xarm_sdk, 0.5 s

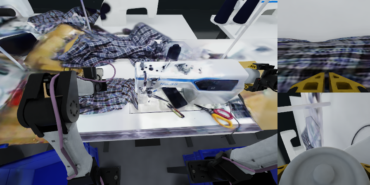R 395 -524 174, 85 10 -51, -51 1 -86, 79. L 492 280 20, 70 -1 -71, -2 -100 0, 5. Camera 20 83 596, 56 -5 -82, -6 -100 3
right.set_servo_cartesian([395.1, -524.1, 173.9, -120.8, 3.5, -85.1])
right.set_gripper_position(715)
left.set_servo_cartesian([491.7, 280.1, 20.0, -179.8, -44.7, -1.1])
left.set_gripper_position(43)

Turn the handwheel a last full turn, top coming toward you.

right.set_servo_cartesian([397.2, -525.9, 208.0, -90.8, -2.7, -84.2])
right.set_gripper_position(596)
left.set_servo_cartesian([492.6, 278.2, 18.9, -180.1, -44.9, -0.4])
